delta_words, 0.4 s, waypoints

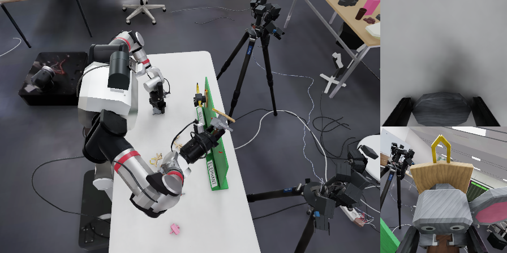R 121 892 602, 75 -15 65, 53 -45 -72, 56. L -223 1271 1032, -1 100 -3, 77 -1 -63, 73. Camera 1285, 0 82 57, 100 0 0

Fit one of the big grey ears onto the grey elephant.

R right 0 tipaway 0 close 41 L right 1 near 1 close 41
